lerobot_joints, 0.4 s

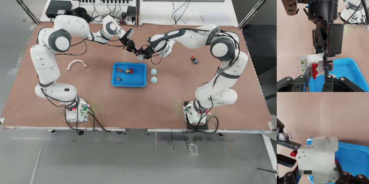R joints -5 27 53 -124 57 166 -14, 425 -18 165, -2 71 -71, 2 -71 -71, 65. L joints -4 31 -35 -103 -41 129 91, 456 21 203, -35 -67 -66, -94 23 26, 26. Camera -313 -11 1170, 37 0 -93, 2 -100 1
{"right_j1.pos": -5.3, "right_j2.pos": 26.8, "right_j3.pos": 53.0, "right_j4.pos": -124.2, "right_j5.pos": 56.8, "right_j6.pos": 165.5, "right_j7.pos": -13.8, "right_grip.pos": 77, "left_j1.pos": -4.4, "left_j2.pos": 30.5, "left_j3.pos": -35.3, "left_j4.pos": -103.5, "left_j5.pos": -41.2, "left_j6.pos": 128.7, "left_j7.pos": 90.7, "left_grip.pos": 31}

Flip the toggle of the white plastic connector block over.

{"right_j1.pos": -5.3, "right_j2.pos": 26.9, "right_j3.pos": 53.1, "right_j4.pos": -124.2, "right_j5.pos": 56.9, "right_j6.pos": 166.0, "right_j7.pos": -13.9, "right_grip.pos": 29, "left_j1.pos": -4.5, "left_j2.pos": 30.2, "left_j3.pos": -35.5, "left_j4.pos": -103.8, "left_j5.pos": -41.4, "left_j6.pos": 127.5, "left_j7.pos": 90.5, "left_grip.pos": 31}
